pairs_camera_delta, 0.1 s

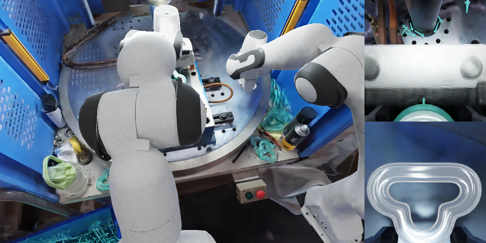R 292 -204 1138, -1 48 88, 12 87 -48, 54. L -52 -209 951, -1 48 88, 98 -16 9, 60. Camera 919, 0 -48 -88

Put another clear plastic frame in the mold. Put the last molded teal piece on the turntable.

R: position x=+0 y=-19 z=-37 rotation rx=-0.1 ry=+0.1 rz=-0.5 grip=-40 | L: position x=+0 y=-4 z=-9 grip=-41
